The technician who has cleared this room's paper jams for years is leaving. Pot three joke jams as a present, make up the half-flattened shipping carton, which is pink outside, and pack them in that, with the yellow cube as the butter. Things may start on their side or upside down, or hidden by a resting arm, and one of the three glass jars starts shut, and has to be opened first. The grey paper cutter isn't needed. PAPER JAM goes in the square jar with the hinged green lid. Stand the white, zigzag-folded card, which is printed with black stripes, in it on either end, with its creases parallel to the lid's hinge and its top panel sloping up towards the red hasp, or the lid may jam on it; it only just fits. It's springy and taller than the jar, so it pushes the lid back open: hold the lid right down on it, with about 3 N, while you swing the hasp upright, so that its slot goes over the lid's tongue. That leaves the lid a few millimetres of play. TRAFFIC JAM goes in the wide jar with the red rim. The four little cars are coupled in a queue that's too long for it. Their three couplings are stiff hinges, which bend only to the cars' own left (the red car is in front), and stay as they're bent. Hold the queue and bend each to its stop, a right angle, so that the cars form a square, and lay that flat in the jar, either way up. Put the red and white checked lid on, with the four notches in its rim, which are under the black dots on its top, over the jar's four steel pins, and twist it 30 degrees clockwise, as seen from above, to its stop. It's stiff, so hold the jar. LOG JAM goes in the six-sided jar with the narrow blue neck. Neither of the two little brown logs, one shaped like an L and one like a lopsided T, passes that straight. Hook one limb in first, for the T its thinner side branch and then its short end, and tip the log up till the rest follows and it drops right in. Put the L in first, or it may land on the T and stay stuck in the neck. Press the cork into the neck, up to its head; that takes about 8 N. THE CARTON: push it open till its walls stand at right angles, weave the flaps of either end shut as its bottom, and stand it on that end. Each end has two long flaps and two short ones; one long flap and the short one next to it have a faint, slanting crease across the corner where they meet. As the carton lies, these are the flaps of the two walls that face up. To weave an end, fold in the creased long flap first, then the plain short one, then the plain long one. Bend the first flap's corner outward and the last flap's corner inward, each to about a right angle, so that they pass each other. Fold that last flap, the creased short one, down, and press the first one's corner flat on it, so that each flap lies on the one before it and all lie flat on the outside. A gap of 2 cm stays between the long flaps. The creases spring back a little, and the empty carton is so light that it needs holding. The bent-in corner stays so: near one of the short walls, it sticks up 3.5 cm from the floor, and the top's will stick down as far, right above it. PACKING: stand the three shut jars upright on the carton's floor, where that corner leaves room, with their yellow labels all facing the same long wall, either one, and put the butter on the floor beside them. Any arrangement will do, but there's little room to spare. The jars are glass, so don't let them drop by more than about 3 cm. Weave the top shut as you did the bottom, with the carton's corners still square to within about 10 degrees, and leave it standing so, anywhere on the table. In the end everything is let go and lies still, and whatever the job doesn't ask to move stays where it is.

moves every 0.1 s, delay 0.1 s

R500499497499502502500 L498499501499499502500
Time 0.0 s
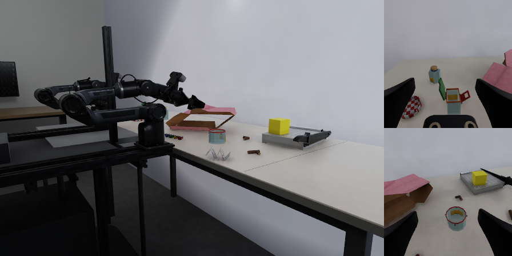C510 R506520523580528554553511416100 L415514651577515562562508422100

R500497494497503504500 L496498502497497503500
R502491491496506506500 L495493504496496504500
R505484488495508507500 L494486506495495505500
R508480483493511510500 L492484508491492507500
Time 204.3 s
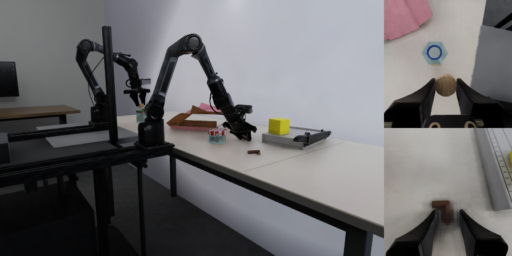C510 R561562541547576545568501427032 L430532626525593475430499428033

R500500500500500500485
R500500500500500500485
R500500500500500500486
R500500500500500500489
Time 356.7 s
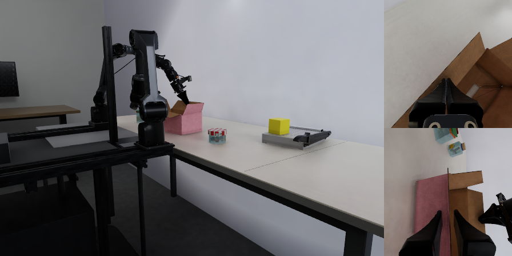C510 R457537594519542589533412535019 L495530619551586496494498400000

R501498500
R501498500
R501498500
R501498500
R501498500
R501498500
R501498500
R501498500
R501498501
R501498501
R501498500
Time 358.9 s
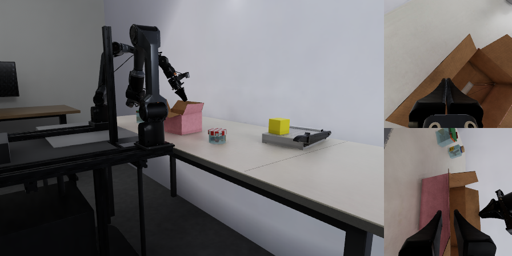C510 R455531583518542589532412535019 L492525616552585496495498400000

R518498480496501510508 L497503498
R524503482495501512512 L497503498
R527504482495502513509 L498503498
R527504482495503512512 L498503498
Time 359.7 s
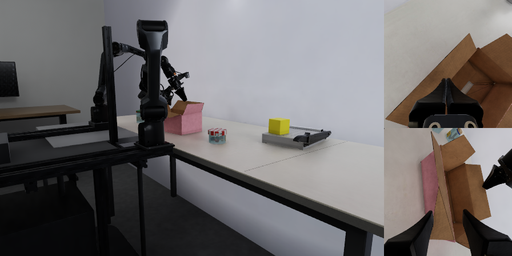C510 R472531571516553583556426537051 L492525616552585496495498400000

R530505479493509507510 L498503499
R531505478492510506514 L499502499
R532504478491511506510
R532502479489511505514
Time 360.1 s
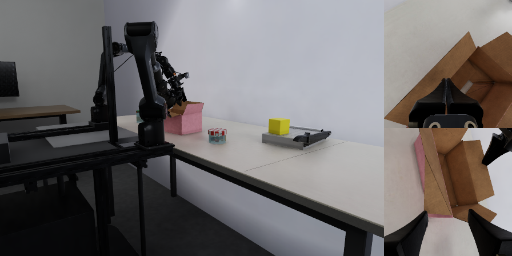C510 R483533563522562575566434535070 L492526616551586496495498400000

R533501480488511505510
R534501479487511506514
R534502478485511506511
R533503478483509507513
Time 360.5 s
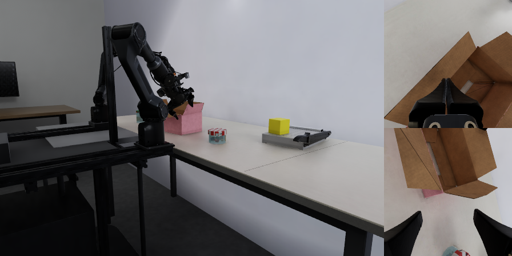C510 R495533557527572563576443532089 L492526616551586496495498400000

R532503477481509508508
R531505477479508510505
R530506477478508510500
R529505477477507510500
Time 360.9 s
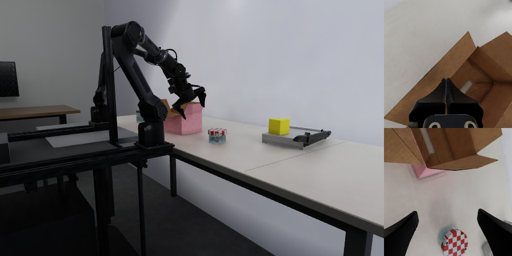C510 R506534551524587543584459536099 L492526616551586496494498400000

R528506476477506510500
R528504476477505510500
R527504476477505509500
R517503482484504506500
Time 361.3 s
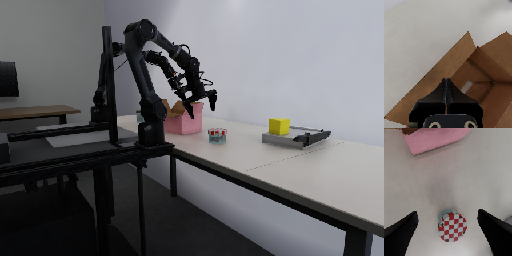C510 R515536545516597519589477539099 L492526616551586496495498400000

R515502483485503505500
R514502484485503505500
R515501484485503505500
R511501487489502503500
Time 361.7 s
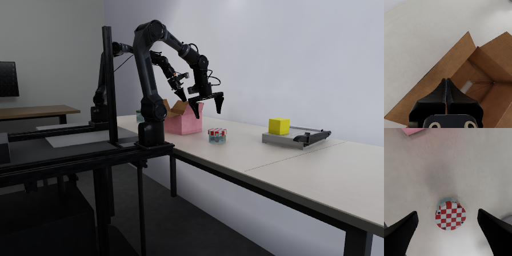C510 R520536541512599503591488540099 L492526616551586496495498400000

R509500488490502503500
R508500489491502503500
R508500489491503503500
R508500489491503502500
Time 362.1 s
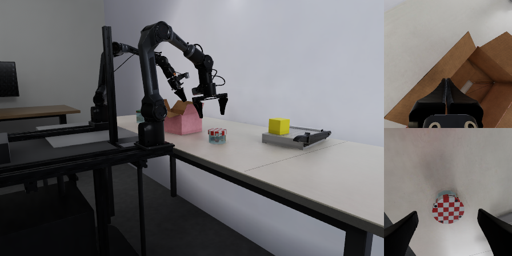C510 R523536539509599495592494540099 L492526616551586496495498400000

R506500490493502502500
R506500490493502502500
R506499490492502502500
R505499491493502502500
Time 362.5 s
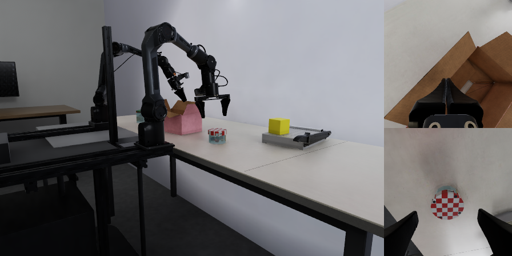C510 R525537537507599488592498539099 L492526616551586496495498400000

R503499492495501501500
R501499493497501501500
R500499494
R500499495
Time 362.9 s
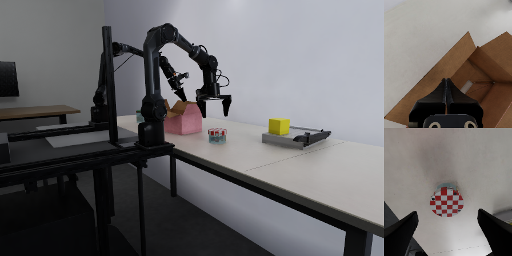C510 R526537537507599485592499539099 L492526616551586496495498400000

R500499495
R500499495
R500499495
R500499495
R501499496
R501500497
hold
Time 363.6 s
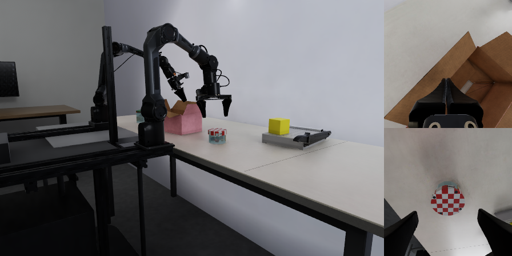C510 R526536536506599484592500538099 L492526616551586496494498400000

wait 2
R501508497497500499500
R503515494495500498500
R503523493493500497500
R503525494493499497500
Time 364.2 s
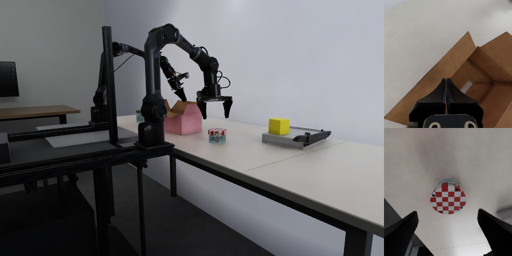C510 R527540533507597479593501536099 L492526616551586496494498400000

R503523495494499497500
R502517497496499497500
R501514498497499498500
R501513499497499498500
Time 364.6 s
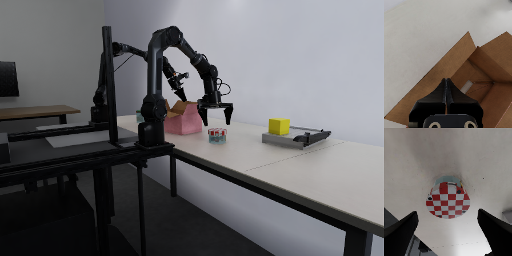C510 R528546531509596472593501536099 L492526616551586496495498400000

R500512499497499498500
R500511499498499499500
R500511498498498499500
R500511499498498499500
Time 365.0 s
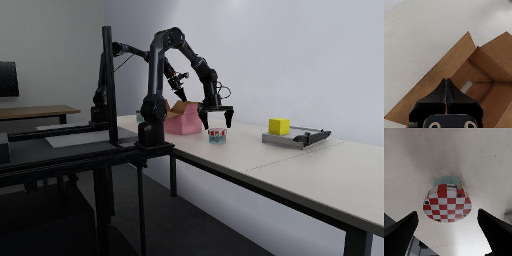C510 R529549530511595470593501536099 L492526616551586496494498400000

R499510499498499499500
R499507500
R498505500
R498503501
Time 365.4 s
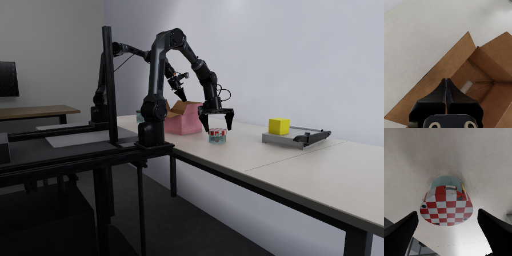C510 R529551530512594468593501536099 L492526616551586496494498400000

R498503501
R498502501
R498502501
R498502502
R498502502
R498502501
R498502501
R498502501
R498503502
R498503502
R498502501
R498502501
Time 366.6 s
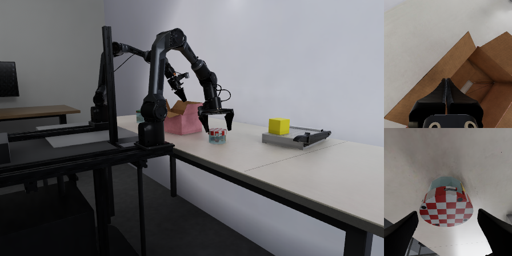C510 R529551530512594468593501536099 L492526616551586496494498400000

R498501500
R499501501
R499501501
R499501501500499500460
R499501501500499500460
R499501501500499500460
R499501501500499500460
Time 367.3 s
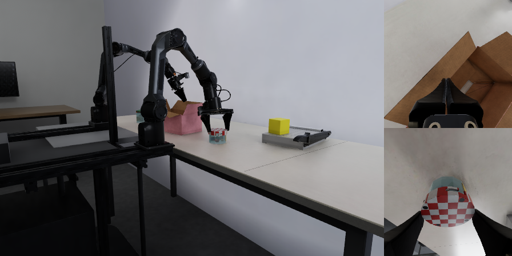C510 R529551530512594468593501536081 L492526616551586496494498400000

R499501501500499500460
R499501501500499500460
R499501501
R499501501
hold
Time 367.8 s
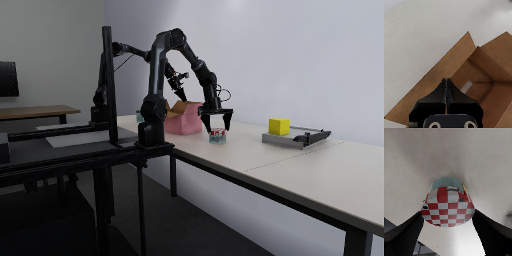C510 R529551530512594468593501537081 L492526616551586496494498400000

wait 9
R498494501501501500490 L493498504500499500500
R498486501501502499490 L487495507500498500500
R496481506505507496490 L476490514501496499500
R495477509508513494490 L469483519501495498500
